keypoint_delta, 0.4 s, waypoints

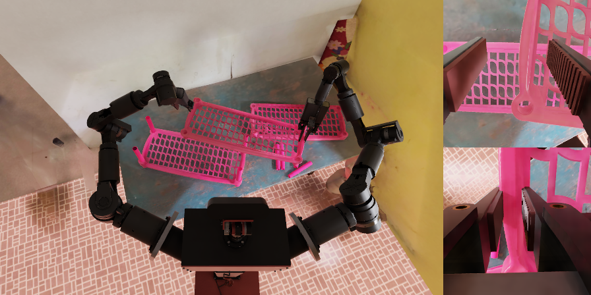R 402 1091 635, -9 95 -29, -96 -1 28, 16. L -179 997 751, 7 94 34, 98 0 -20, 55. Camera 1408, 0 88 47, 100 0 0

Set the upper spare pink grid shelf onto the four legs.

R497499501491500504520500492 L500500500505500499496500501
